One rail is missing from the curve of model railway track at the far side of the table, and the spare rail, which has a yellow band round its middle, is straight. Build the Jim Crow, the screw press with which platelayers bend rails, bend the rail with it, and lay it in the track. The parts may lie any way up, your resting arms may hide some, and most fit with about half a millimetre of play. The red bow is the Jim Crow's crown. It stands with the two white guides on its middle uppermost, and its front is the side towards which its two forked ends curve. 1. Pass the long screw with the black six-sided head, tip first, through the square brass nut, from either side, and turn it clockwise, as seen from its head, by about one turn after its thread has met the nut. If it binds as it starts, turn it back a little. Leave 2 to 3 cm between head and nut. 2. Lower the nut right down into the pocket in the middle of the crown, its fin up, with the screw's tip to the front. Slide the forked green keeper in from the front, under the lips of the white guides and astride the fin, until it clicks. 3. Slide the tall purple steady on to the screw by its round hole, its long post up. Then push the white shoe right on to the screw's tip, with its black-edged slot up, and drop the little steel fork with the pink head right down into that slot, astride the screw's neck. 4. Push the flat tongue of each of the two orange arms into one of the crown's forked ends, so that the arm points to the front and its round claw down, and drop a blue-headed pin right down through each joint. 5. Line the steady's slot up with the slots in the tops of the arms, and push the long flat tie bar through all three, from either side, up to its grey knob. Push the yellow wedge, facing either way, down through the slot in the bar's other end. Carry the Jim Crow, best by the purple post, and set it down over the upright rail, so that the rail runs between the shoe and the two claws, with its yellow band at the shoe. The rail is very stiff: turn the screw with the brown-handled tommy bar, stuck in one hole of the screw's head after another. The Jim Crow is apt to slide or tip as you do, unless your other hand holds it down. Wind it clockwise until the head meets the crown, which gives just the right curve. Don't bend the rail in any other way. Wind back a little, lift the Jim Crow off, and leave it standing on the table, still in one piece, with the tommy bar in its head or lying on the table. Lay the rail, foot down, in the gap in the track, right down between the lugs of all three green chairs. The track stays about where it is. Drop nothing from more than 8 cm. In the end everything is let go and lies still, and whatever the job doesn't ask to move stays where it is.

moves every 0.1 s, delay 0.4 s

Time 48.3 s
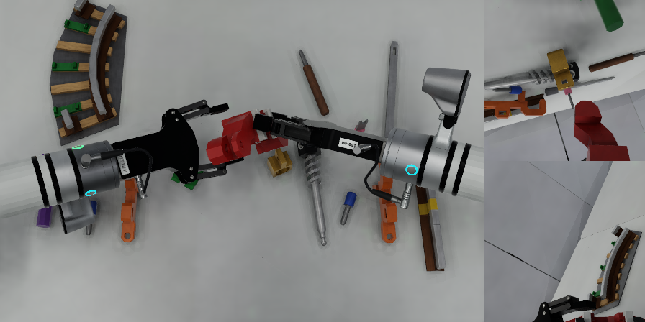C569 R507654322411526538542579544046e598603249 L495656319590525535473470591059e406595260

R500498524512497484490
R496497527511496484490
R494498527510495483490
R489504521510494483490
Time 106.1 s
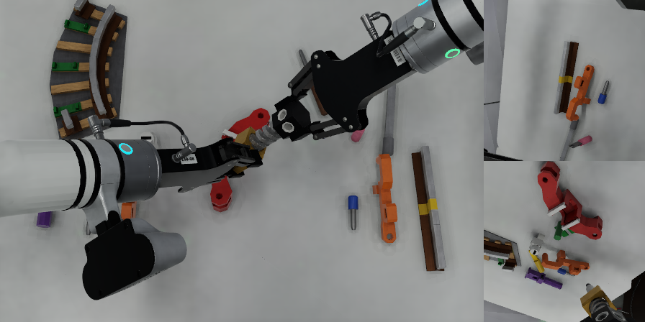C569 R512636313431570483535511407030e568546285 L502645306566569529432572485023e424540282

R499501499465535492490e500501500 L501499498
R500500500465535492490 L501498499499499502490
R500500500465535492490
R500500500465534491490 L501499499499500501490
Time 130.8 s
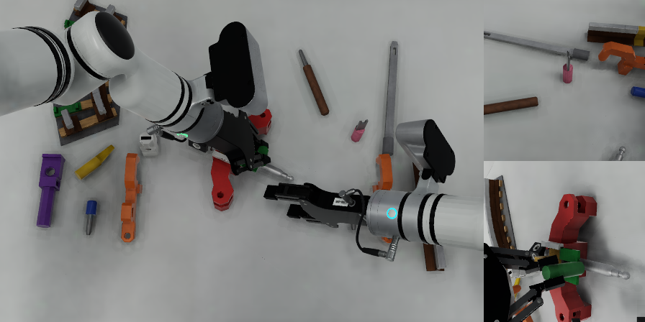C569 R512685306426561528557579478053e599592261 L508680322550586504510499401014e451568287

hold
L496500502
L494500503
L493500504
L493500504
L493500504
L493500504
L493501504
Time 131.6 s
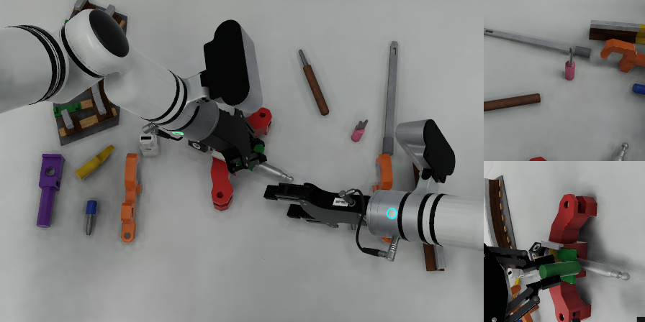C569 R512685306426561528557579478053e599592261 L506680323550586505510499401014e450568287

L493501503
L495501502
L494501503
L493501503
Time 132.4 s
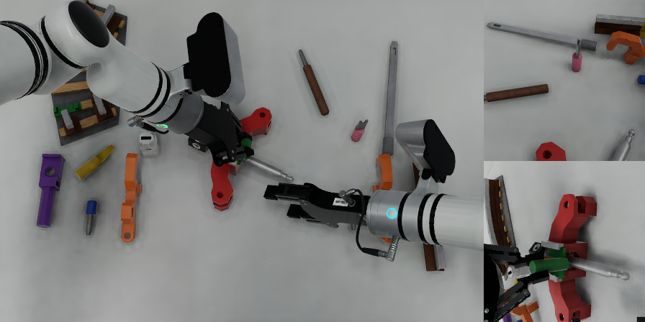C569 R512685306426561528557579478053e599592261 L502680325551586504510499401014e447569287

hold
hold
hold
R502493501503494495478 L499501500501500500521
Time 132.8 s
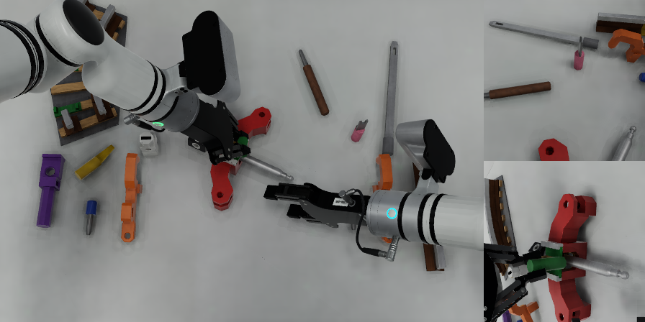C569 R512685306426561528557579478053e599591262 L501680325551586505511499401014e447570287

R503485503506489490478 L499501500501500500521
R503478509509487488486 L500500500500500500516
R504479509509487488500 L502498500
R504479509509487489500 L502499500
R503478509510486490500 L502499499
R503478508510486491500
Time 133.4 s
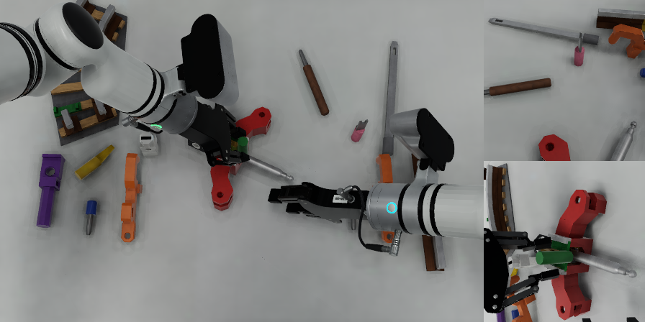C569 R513682306429566524566574488033e599585266 L500681325550586505510500401032e446570287

R503478508510486491500
R502478508511486491500 L498495500
R501478509512486492500 L495491500
R502478508512486493500 L492487502
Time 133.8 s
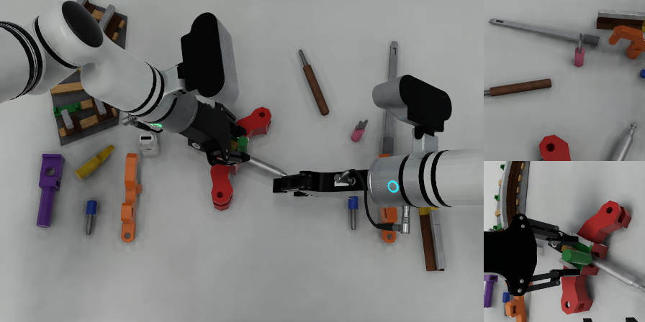C569 R514674308436574520576564510032e596570274 L500681325550586505510500401033e446570287

R503479508511487493500 L490484502
R503479507512487493500 L490483502
R502478507513486493500 L490483502
R503478507513487494500 L485490499499494505500
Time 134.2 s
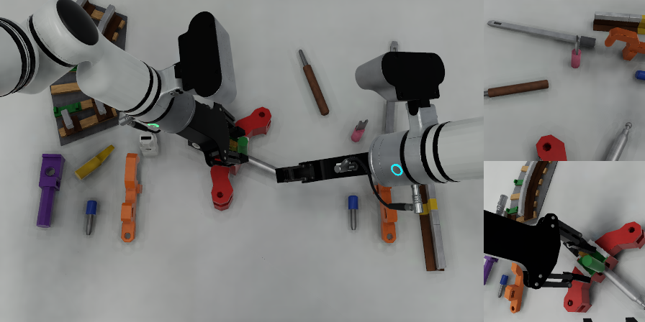C569 R515667310440578519579553532032e592559278 L500679324550586504510499400033e446568287

R503478508513487495500 L479497496497489511500
R503479507513488495500 L479498496497488513500
R503479507514488494500 L482497496498488512500
R503479507514488495500 L481498495498488511500
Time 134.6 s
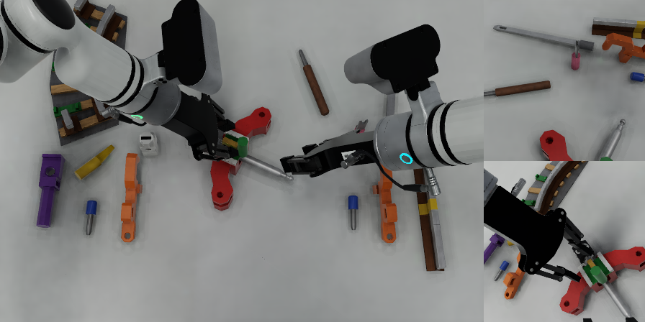C569 R516658312445581521574536557032e590548278 L495673324549587505512499401033e443560288

R503479507514489495500 L479499494498487511500
R503479507515490495500 L479499493499487511500
R502479507516490496500 L479500491499487511500
R502479507516491496500 L478500491500486510500
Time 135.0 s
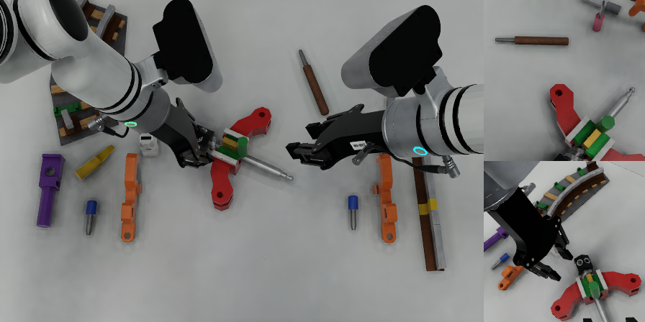C569 R517650314446580526564518575032e590541276 L486673322532594508532497405033e450550287

R503480506515491495500 L477500491501486509500
R503480506516491495500 L475501490501485508500
R502479507517492496500 L474501491501484507500
R503481506516493496500 L472501490502483506500
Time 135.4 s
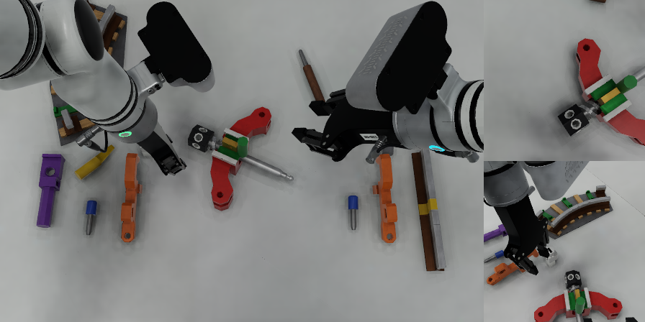C569 R518642317447577536552496585032e592536273 L476673319514598511552502414033e459544285

R504482505516494496500 L471501490503483505500
R503481505517495496500 L470501489503483503500
R503482505517495495500 L469500489503483502500
R502489503510498497500 L468500490503482500500
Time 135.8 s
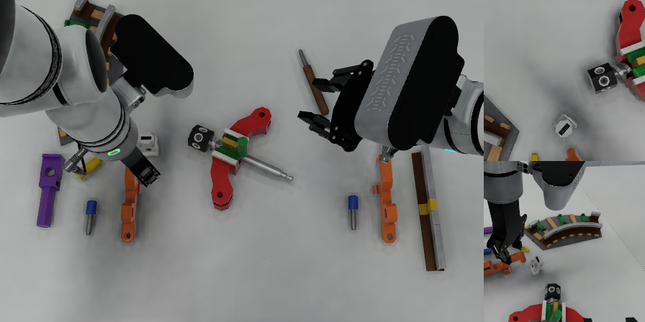C569 R518634319446571546539473588032e594532271 L465673315501599514570510429033e466542282

R500496501 L468501490504481498500
L467501490504481496500
L467501490504482495500
L477500494503488497500
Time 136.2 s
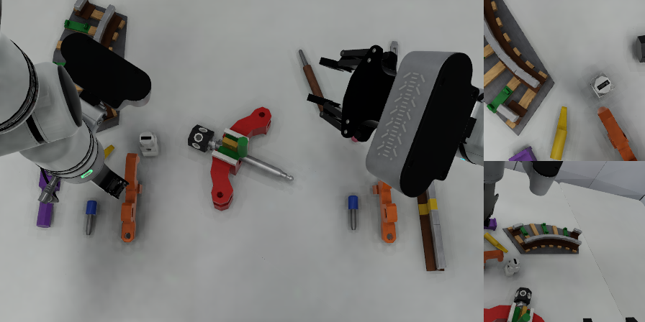C569 R520627321447562557531451582032e595532269 L453673310493598517585515449033e463540283

L480500494502490496500
L483500494502490495500
L477501493502489496500
L486501496501493497500
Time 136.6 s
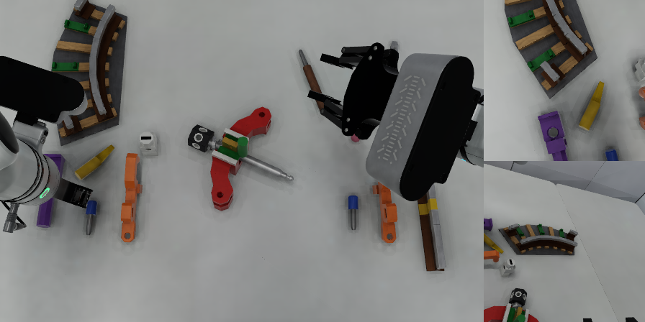C569 R520626322447561558531450581032e595532269 L443674307493598521594513469033e447539286

L488500496501494497500
L490500497501495496500
L488501496501495497500
L490500497501495498500
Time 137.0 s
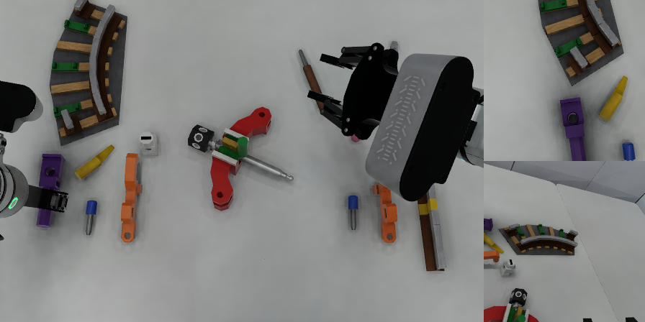C569 R520626322447561558531450581032e595532269 L435674304496597523598508484033e431540284

L492500496500495498500
L492500497500496497500
L493500497501496497500
L493501498501497498500
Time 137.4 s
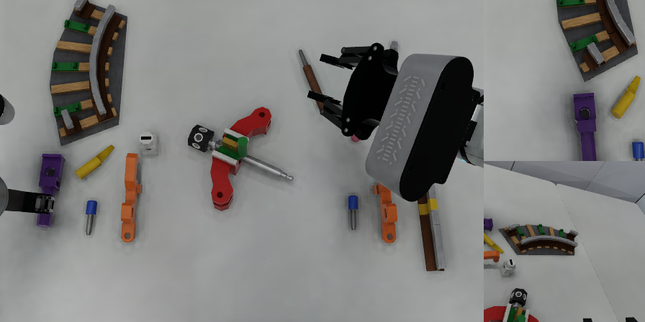C569 R520626322447561558531450581032e595532269 L431674303499597525599504490033e422541282

L495501498
L498500499
hold
hold
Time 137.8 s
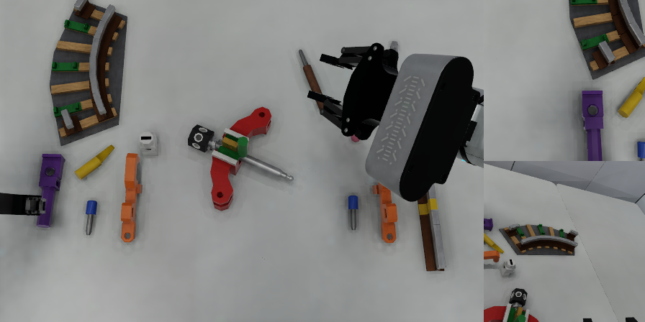C569 R520626322447561558531450581032e595532269 L429674303501597526600500495033e416542280

hold
L500513508
L501526516
L502522509
L503522505
L502524509
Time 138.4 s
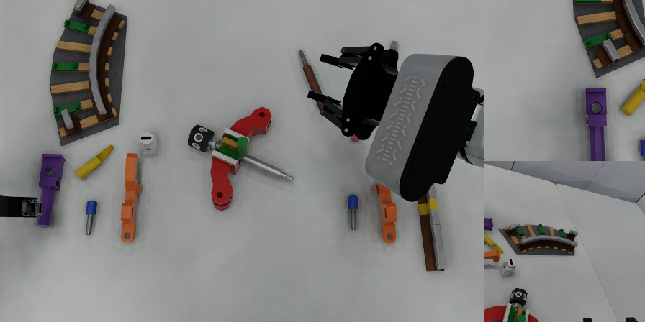C569 R520626322447561558531450581032e595532269 L428675303501597526600500496033e415543279

L502522508
L503519502
L501516501
L501514500
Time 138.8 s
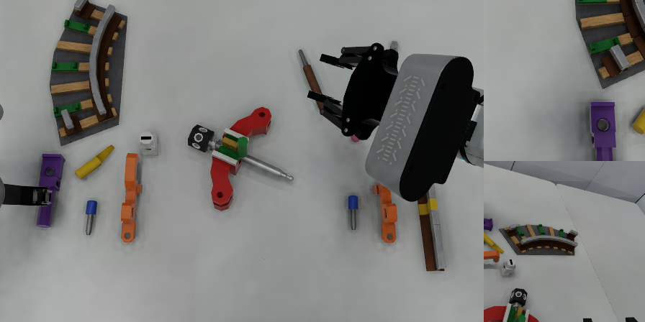C569 R520626322447561558531450581032e595532269 L428684309501596527600500496033e417551282

L502511500
L502508499
L501507499
L501507500
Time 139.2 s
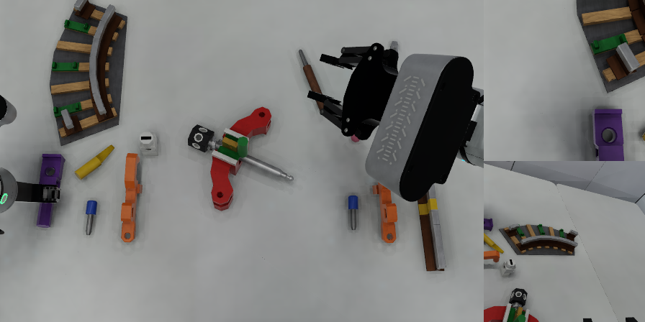C569 R520626322447561558531450581032e595532269 L428690311501596526600500496033e419558283

L501508500
L501508500
L501506499
L501504499500499500467
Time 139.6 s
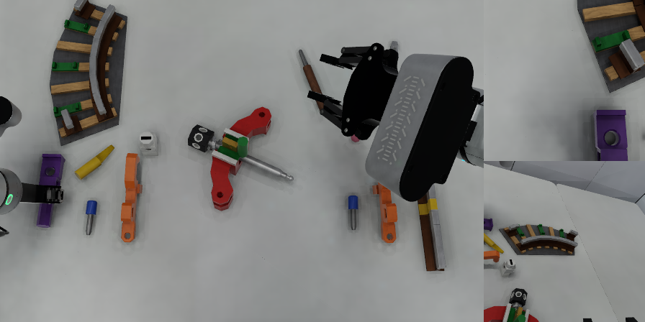C569 R520626322447561558531450581032e595532269 L428693312501596526600500496033e419561283

L500502499500499500467
L500501499500500500480
L500501499500500500484
L500501499500500500484
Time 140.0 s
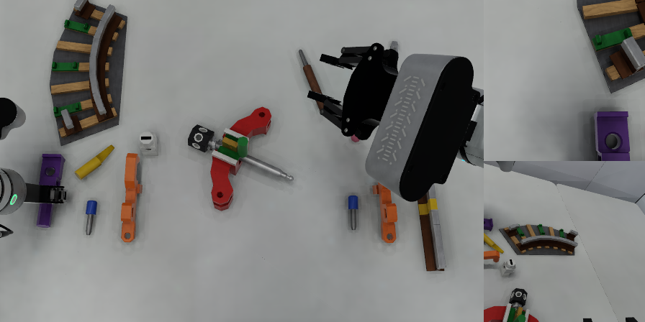C569 R520626322447561558531450581032e595532269 L429695313502596526600500496033e420563283

L500501499500500500484
hold
hold
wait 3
L500501498
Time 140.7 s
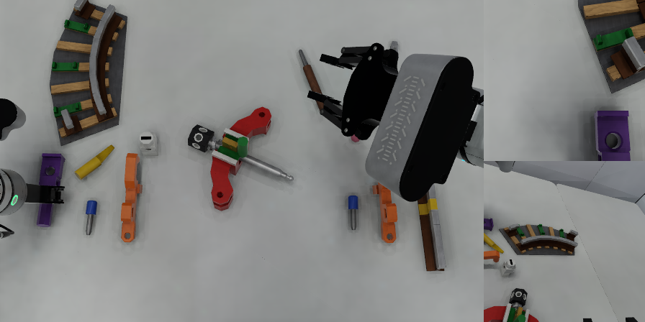C569 R520626322447561558531450581032e595532269 L429696313501596527600499497018e420563283

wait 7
L506486500499497497490
L511472502499495494490
L521469511499492490490
L528473515498489486490
L534476514497489485490
L533477515497489486490
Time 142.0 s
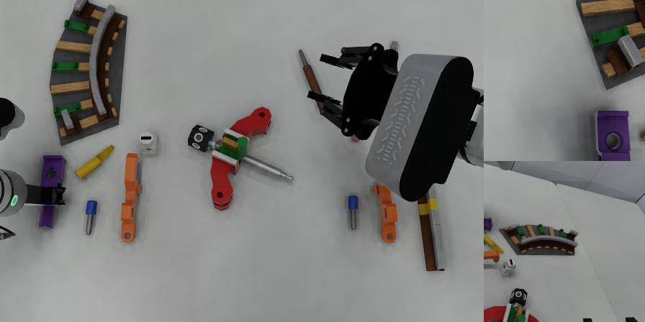C569 R520626322447561558531450581032e595532269 L431693312504597525600496499018e419561283

L533478514497490487490
L530480512496491487490
L520486509497494491490
L520487509497494492490
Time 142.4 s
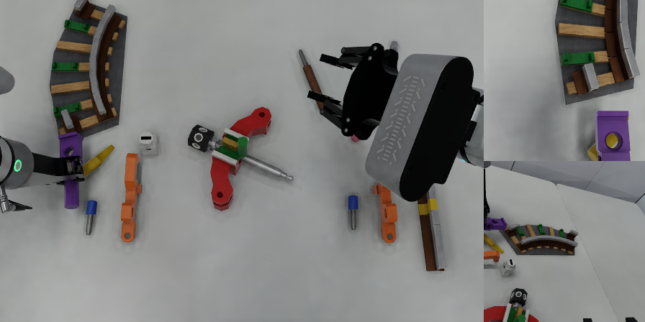C569 R520626322447561558531450581032e595532269 L443682316519595523596477515018e419552283

L527484510495492489490
L523486508496494491490
L523487507496494492490
L527485508494493490490
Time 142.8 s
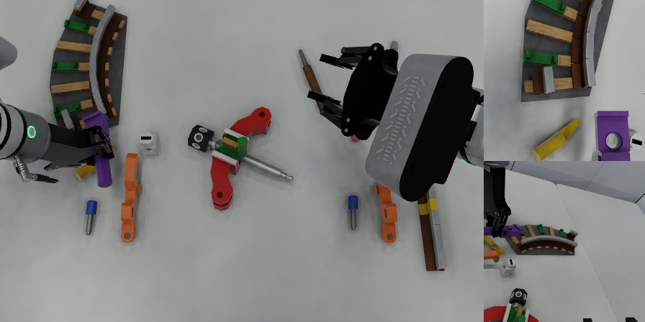C569 R520626322447561558531450581032e595532269 L454675321531592522589463528018e421549283

L523487508496495491490
L523488507495495491490
L528485508493493489490
L523488507495495492490
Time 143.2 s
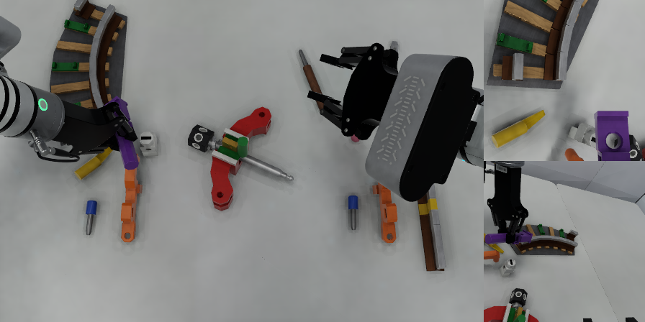C569 R520626322447561558531450581032e595532269 L463669325542589520579454540018e424548284

L523488506494495492490
L528484508492494490490
L523487507495496492490
L523488506494496492490
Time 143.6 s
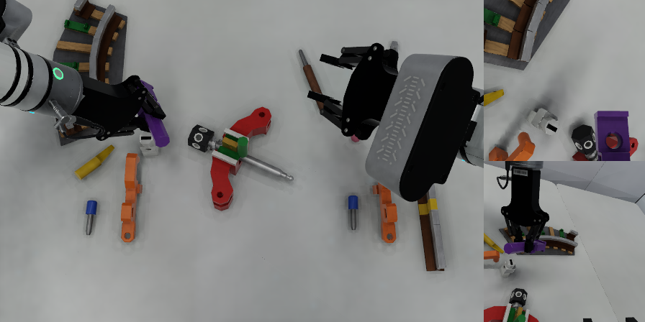C569 R520626322447561558531450581032e595532269 L472663328551584517569447550018e426549285

L528485507491494490490
L523489506494496492490
L522490504494496492490
L523488506492495492490
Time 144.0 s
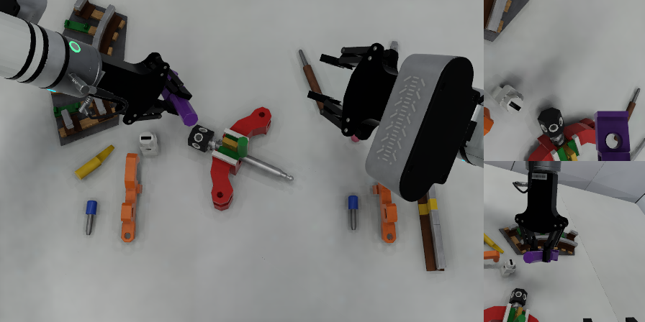C569 R520626322447561558531450581032e595532269 L482657332561578515557444561018e429551286

L523488506493496492490
L514494502496499495490
L511496500496499496490
L512495502496498496490
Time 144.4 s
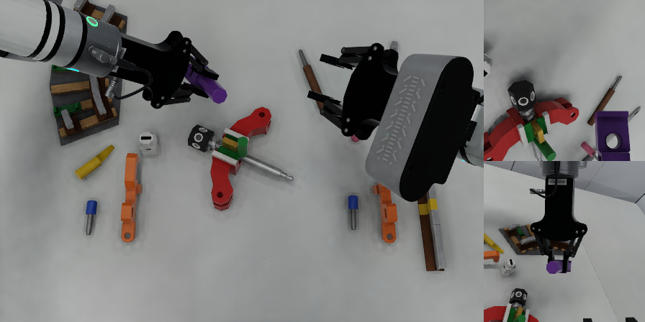C569 R520626322447561558531450581032e595532269 L492651335569571512544445571018e432555287

L512495502496498496490
L510496501496499497490
L508497501497499498490
L507498500498499498490
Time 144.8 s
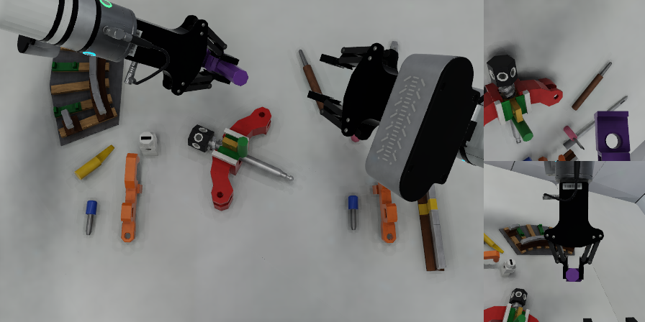C569 R520626322447561558531450581032e595532269 L498648337574566510537447576018e434559287

L506498500498499498490
L507497501498499498490
L507497501498499498490
L505499500
